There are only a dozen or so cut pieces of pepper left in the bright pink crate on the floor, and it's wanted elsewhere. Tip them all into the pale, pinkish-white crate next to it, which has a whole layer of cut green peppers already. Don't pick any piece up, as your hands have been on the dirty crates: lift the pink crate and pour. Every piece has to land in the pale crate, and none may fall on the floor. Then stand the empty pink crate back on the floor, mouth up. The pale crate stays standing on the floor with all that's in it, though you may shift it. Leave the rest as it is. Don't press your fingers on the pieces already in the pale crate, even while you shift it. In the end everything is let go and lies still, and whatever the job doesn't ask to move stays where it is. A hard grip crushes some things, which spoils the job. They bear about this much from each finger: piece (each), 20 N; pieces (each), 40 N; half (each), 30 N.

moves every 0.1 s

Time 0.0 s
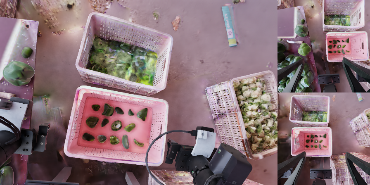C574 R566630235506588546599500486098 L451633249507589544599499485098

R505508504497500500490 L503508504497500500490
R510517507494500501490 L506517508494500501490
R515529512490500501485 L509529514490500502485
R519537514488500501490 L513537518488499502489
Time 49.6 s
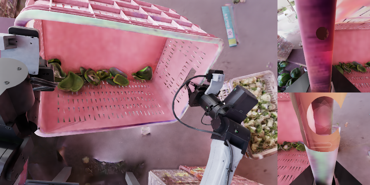C574 R578638288477563574597523511015 L459596290481547586597522510015

R509469519514506500490 L505466513515504499490
R509470518514506500490 L505468512515504499490
R509471518514506500490 L505468512514504499490
R509471518514506499490 L505469512514504499490
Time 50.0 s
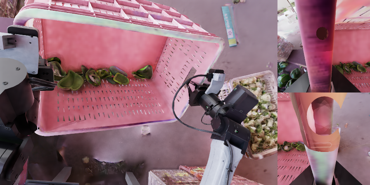C574 R578637289477562575597523511015 L458595290481546587597522510015

R509472517513506499490 L505470511514504499490
R511475514512506499490 L506474511512504499490
R511478511510505499490 L506478509510503499490
R510482508508505499490 L505482507508503499490
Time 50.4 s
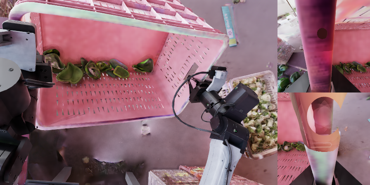C574 R578633292477557579597523512015 L459591292481540590597522511015

R507486505506504499490 L505487505506503499490
R507489503504504498490 L504491504505502498490
R507493500502503498490 L504495503503502498490
R506496498501503498490 L503498502
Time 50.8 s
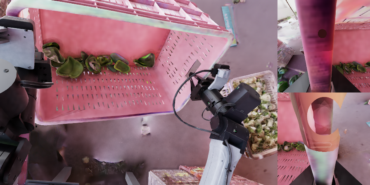C574 R578631294478553582597523512015 L459588293482536592597521510015

R506498497 L503500501
R505499497 L502501500
R505500498 L502501500
R503503499 L501502500
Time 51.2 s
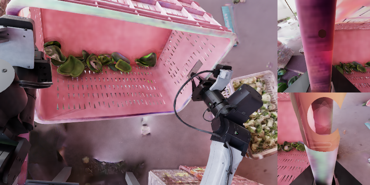C574 R579629294479552583597522511015 L460588293484535592597520509015

R502504500 L501503499
R502504500 L501503499
R502504500 L500503499
R502504500 L499503499
R502504500 L499503499
R502504500 L500502499
R501504500
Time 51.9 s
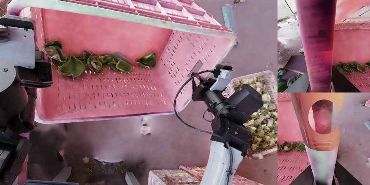C574 R579629293480552583597521510015 L460588293484535592598520509015

R501504500
R501504500
R499507513501499502490 L500498506502499501490
R498510526504499503490 L501496514505499503490
R496513540507499504490 L501494523508498504490
R495517553509499506490 L500492531510498506490
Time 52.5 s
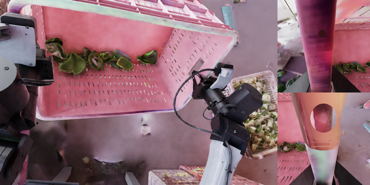C574 R580629297481549585597521510015 L460587295484532593598520510015

R494521561510498508490 L499490535511497507490
R494523564511499508490 L500491541512498508490
R496521563511500507490 L503493546512500507490
R498515561513501506490 L505493548514502506490
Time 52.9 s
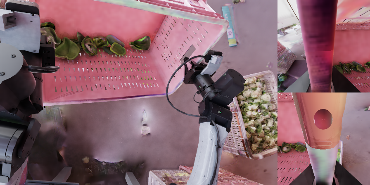C574 R576635312476541588595527514015 L459586303479524595596525514015

R499511561514503506490 L507492550515503506490
R498509560515504506490 L506490550516505506490
R498509559516504506490 L505490552517505506490
R499510558517506506490 L506493554518507506490
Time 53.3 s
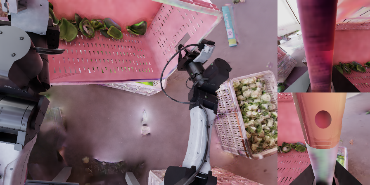C574 R573641327475531592594531515015 L460586315480513597594529516015

R501511556518508505490 L508495556519509506490
R502511554518509505490 L509496556520510506490
R503512552520511505490 L509497556522511506490
R505512550522513505490 L511498556524513506490
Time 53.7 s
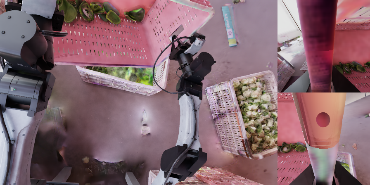C574 R571650341479520596593535513015 L460589329485502599593533514015

R506506541522512504490 L511494547523513505490
R508506535524515504490 L512496544525515504490
R510504531526517504490 L513495541528517504490
R511501525529519503490 L513494537531519503490
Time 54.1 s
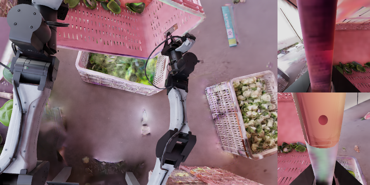C574 R570662350488509599592538508015 L462597343494492599593537508015

R512499519530520502490 L513494531532520502490
R512495510529520501490 L512492522531520501490
R511490504529519500490 L512488513531519501490
R511484498529519500490 L510483505531519500490
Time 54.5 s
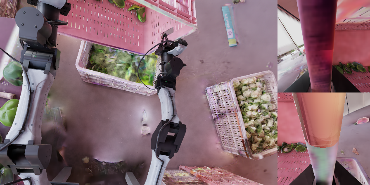C574 R571674354500498600592540500015 L463607353507481598592538501015

R511480494529519499490 L510479499531518499490
R510477490529518499490 L509476493531518499490
R509477487528517498490 L509476490530517499490
R509476485527516498490 L508475486529516498490
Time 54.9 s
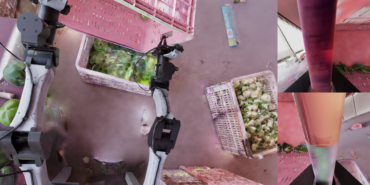C574 R572677354511487599592540495015 L464610356517470594592539496015

R508476483526516498490 L506475483528515498490
R507476482525515498490 L503476481527515498490
R506476480524515497490 L501477480527514497490
R505476479524514497490 L498479478526514497490
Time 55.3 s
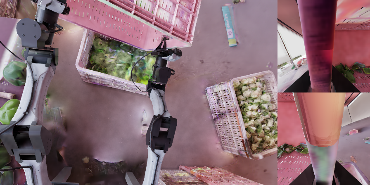C574 R572676351518476595591540493015 L465609355525459588592539492015

R504477477523514497490 L497481477525513496490
R503476476523514496490 L496480475525513496490
R502475475522513496490 L494480473525512496490
R501473474522513495490 L492481471524512495490
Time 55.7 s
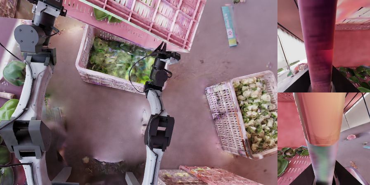C574 R572673349524466591591539490015 L464608353530450581592538490015

R499474473521512495490 L490483470524512495490
R497473472521512494490 L487485470523511494490
R495473472519511494490 L483488470522510494490
R494474474517509493490 L481490472519508493490
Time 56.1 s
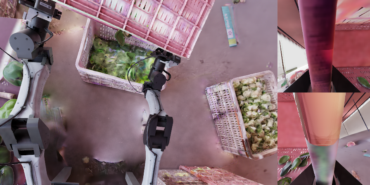C574 R572665344529453583592538489015 L462602347533438571592537489015

R492474477515508493490 L479492475517507493490
R492473480512506493490 L478492477515506493490
R492470483511506492490 L476493480513504492490
R492466486509505492490 L474492482511503491490
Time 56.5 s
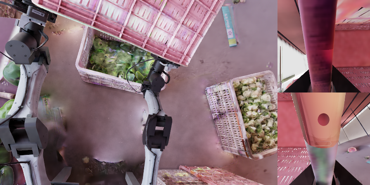C574 R572659341530444577592537491015 L461597341536430562592537489015

R492461488509505492490 L473490483510502490490
R492458489508505492490 L472489484509502490490
R492456490507505492490 L472487485508501490490
R492457492507504492490 L473487486508501490490
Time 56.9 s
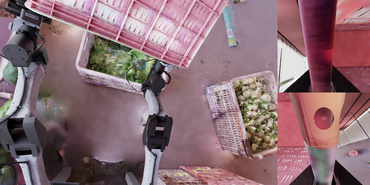C574 R571653339529439574593535491015 L459594338534426558593535489015

R493460493506504493490 L475486487507500491490
R493467494505504495490 L479488489506500492490
R493473495504503495490 L481490491505500493490
R494475495504503496490 L482491491505500494490
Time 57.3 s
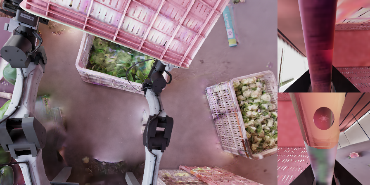C574 R570650339528437573594533492015 L457593337533425557594533489015

R495475495504503496490 L482491492505500494490
R494475495504503496490 L483491492505500494490
R494475495504503496490 L482491492505500494490
R495478495504503496490 L484492492505500494490
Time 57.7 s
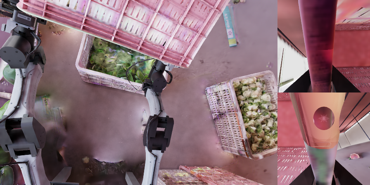C574 R570647338527436571595531492015 L455592336532423555594532490015

R496484496503503497490 L488493494504500495490
R499494498501502498490 L493497498502499497490
R501503501 L497502503
R501510503497502500490 L498506507498499498490
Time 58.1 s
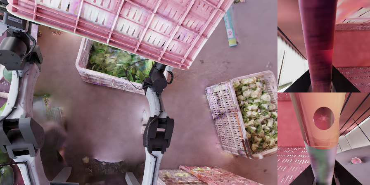C574 R569641336527431568595530492015 L453589333531420551595530490015

R501512505497501500490 L499508508497498499490
R501512505497501500490 L499508508497498499490
R501512505496501500490 L499508508497498499490
R501513504497501500490 L499508508497498499490
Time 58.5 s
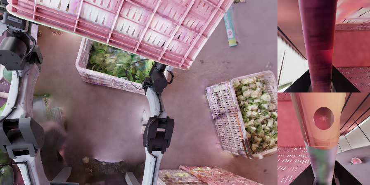C574 R569640336527431568595529492015 L453589333531419551595530490015

R501514504497501501490 L499508508497498499490
R501513504497501501490 L499508508497498499490
R501513504497501501490 L499508508497498499490
R501513504497501501490 L499507507497499499490
R501512503 L499506506
R501511502 L500504505
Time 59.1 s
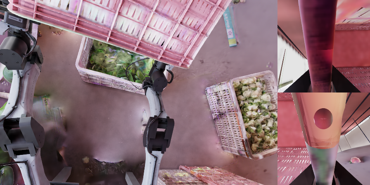C574 R569641337527433569595529491015 L453590334530420552595529490015

R501509501 L500502503
R500509500
R500508500
R499506500
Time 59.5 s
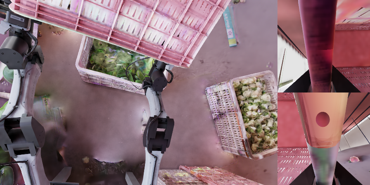C574 R569642337528433569595530490015 L453591335530421553595529490015

R499505500
R499503499 L498498499
L498497498
L498497498
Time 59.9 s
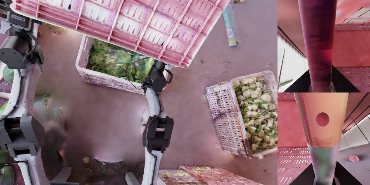C574 R569643338529434569595530490015 L453591335530421554595530490015

L498497498
R502493498497499498490 L500492501497499499490
R505486497493498498490 L501487504494498498490
R508476496487496497490 L504478504488496498490
R507456496484493497490 L504465501484494496490
R509437496484490497490 L505444488484490497490
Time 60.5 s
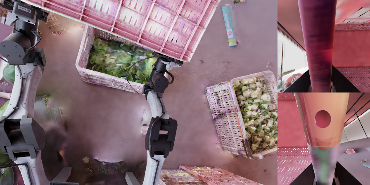C574 R570649339526449582595528487015 L455597343528433569595528488015

R509422493486488498490 L508424474486489498490
R506427489494490499490 L507427468494492499490
R505434486494490500490 L507431465494492499490
R503446485491489500490 L506442469491491500490
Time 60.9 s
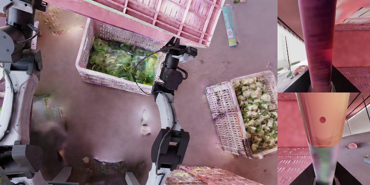C574 R572636339519461590595530493015 L458581338522443579596529494015

R502460485484487500490 L504455474484489499490
R502465484481486500490 L503461474481488499490
R499468477480486499490 L500467470480489498490
R498467470482487499490 L497469466482490498490
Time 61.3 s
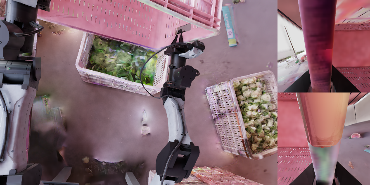C574 R572637338507485599595531498015 L459579336512466593595530499015

R499464460483489497490 L496472460483492497490
R501460453485490496490 L495473456484493495490
R505456445485492495490 L496476454485495494490
R508454440486494494490 L497479453486497492490
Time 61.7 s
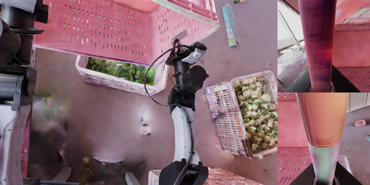C574 R570639329495512599595531501015 L457582328500492600595531502015

R511454436486495493490 L497486454487498491490
R512457434486496492490 L498492456487500491490
R511462445491498494490 L500491464491501492490
R511468444490499494490 L502496467490502492490
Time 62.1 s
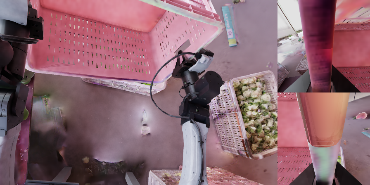C574 R571636315491530595597526501015 L455585319495510599597526502015

R511472442489499495490 L503502468489502492490
R512473444490499495490 L503502469490502492490
R512473440490500495490 L504503467490503492490
R511473438490500495490 L505503465490503493490
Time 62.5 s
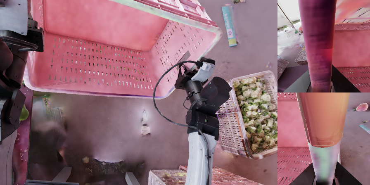C574 R572638304491546588598522499015 L454593313494527596598522500015

R511472440491500496490 L505501465491503493490
R510475438490500496490 L506503465490503493490
R510479438489500497490 L507507466489504494490
R510482440489501497490 L507508468489504494490
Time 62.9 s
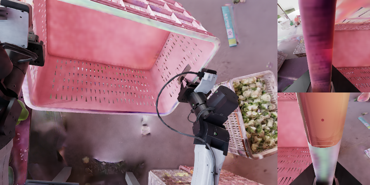C574 R574639290492560580598519496015 L454600305494542590598519498015

R509485439489501497490 L508511468488504495490
R509488438488501498490 L508513467488504495490
R509488440489501498490 L509512467489504495490
R508493439488501499490 L509516467488504496490
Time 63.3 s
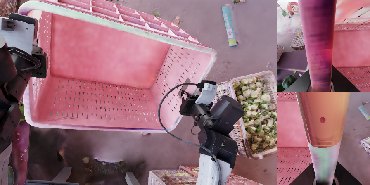C574 R575642278493571570598516493015 L455607299495556583598517495015

R507498438486501499490 L509522468486504496490
R506502439486501500490 L509527471485504496490
R506508437483502500490 L510535472483504497490
R505512435482502500490 L510541471481505497490
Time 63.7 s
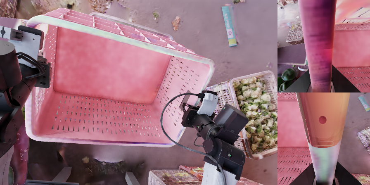C574 R577644266495580560599514490015 L457615293497566575599514491015

R504513438482502501490 L509539471482504497490
R502515439482502501490 L508541470481504498490
R502515440482502501490 L508543470481504498490
R501516441482502502490 L508543469481504498490
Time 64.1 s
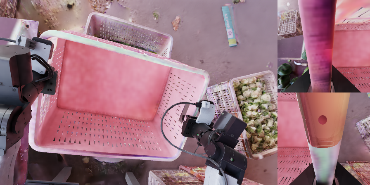C574 R579650255497589546598511486015 L459627289499578563598512487015

R501516442481501502490 L508545469481504498490
R501517443481501502490 L507547468480503498490
R500518444481501502490 L507548467480503498490
R498513453485501503490 L505535471484503499490
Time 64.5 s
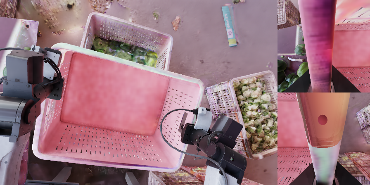C574 R580656246498595532598507483015 L461640284501586551598508484015

R498513456485500503490 L504536471484502499490
R498514458485500502490 L505538471484502499490
R499519456483500503490 L506548469481502498490
R498516460485500503490 L504539471484502499490
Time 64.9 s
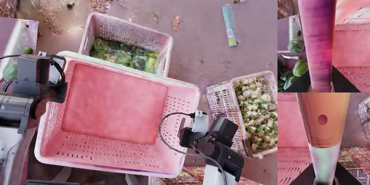C574 R581660241500597523598505482015 L462650281502591542598506483015

R498518463485499503490 L504541471483501499490
R499521467484499503490 L505545472483501499490
R500527468483499503490 L505553471481500499490
R499523471485498504490 L504544473483500500490
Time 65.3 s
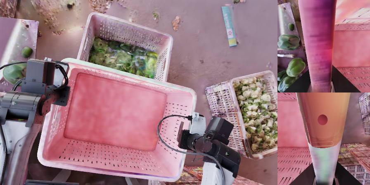C574 R582665238501599514598502482015 L462659278503594534598503483015

R499528474485498504490 L504546475484500500490
R500532477486498504490 L505551477485500499490
R501539478485498504490 L505561477483500499490
R499531476485499504490 L504551477484500499490
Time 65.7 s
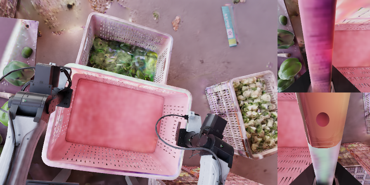C574 R583673238500600509599501484015 L463669277503596529599502484015

R499533478487499503490 L504551479485500499490
R499536480488499503490 L504553479487500499490
R499543481488498503490 L505561478487500499490
R499534479488498503490 L504552477486500499490
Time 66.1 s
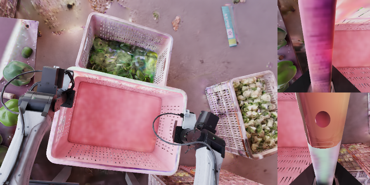C574 R584683240500600506599501485015 L463681277502596527599502485015

R498535477488499503490 L505552477487500499490
R498536477489499503490 L505552477488501499490
R498544477489499503490 L504560477488500499490
R497535475488499503490 L504551476487500499490
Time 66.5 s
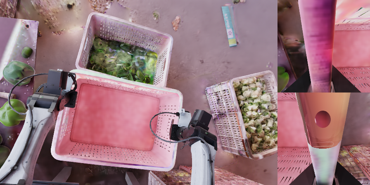C574 R584694241500600505599500486015 L463692278503597526599501486015

R496536473488499503490 L504552475487501499490
R496537473489499503490 L504553474488501499490
R495545473489499503490 L504560474488500499490
R495535471489499503490 L503552472487501499490
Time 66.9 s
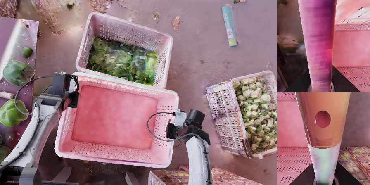C574 R585705242500600505599500485015 L464703279503597525599501486015

R494536470489499503490 L503552471487501499490
R494534471489499503490 L503550472488501499490
R494537471489499503490 L503553471488500499490
R494536469489499503490 L503552469487500499490
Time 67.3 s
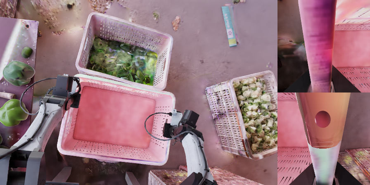C574 R585715242500600505599500485015 L464714280503597525599501486015

R493530467489499503490 L502546467487500499490
R493523467489499503490 L502539467488500499490
R493519468489499503490 L502535467488500499490
R493517467488499503490 L502533466487500499490
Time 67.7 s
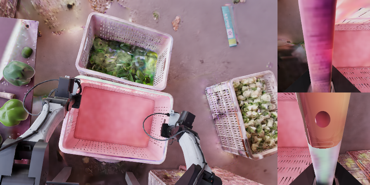C574 R585722242501600506599500485015 L464720280503596526599501485015

R493515466488499503490 L502532465487500499490
R492515465487499503490 L502531464486500499490
R492514464487499504490 L501531463486500499490
R492515464487499504490 L501531463486500499490
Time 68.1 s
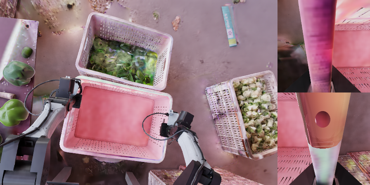C574 R585725243501600507599500485015 L464723281503596527599501485015

R492513463487499504490 L501529463486500499490
R492510463487499504490 L501526462486500499490
R492507463487499504490 L501524462485500499490
R492506463487499504490 L501523462485500499490
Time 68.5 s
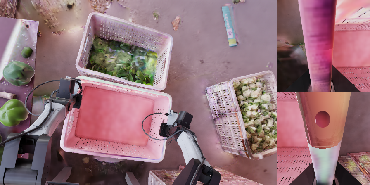C574 R585726243501600507599500485015 L464724281503596528599501485015

R491506462486499504490 L501523462485500499490
R492505464487499504490 L501522462485500499490
R492503468488498504490 L501519465486500499490
R493500475490498503490 L501514471488500499490
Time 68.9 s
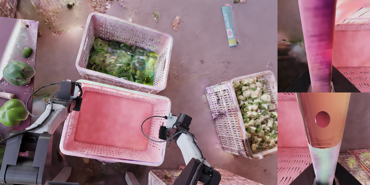C574 R584728238501600501599499484015 L464728276503598522599500485015

R494498483493498503490 L502508478491500499490
R494498489495498503490 L502504484493500499490
R494498493497498503490 L502502489495500499490
R494498496498498503490 L502500493497500499490
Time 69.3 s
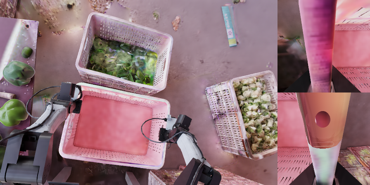C574 R584728234501600496599499484015 L464730273503599517599500485015

R495498498499499503490 L503500495
R495498500 L503500497
R496498501 L502499499
R496498502 L502499500
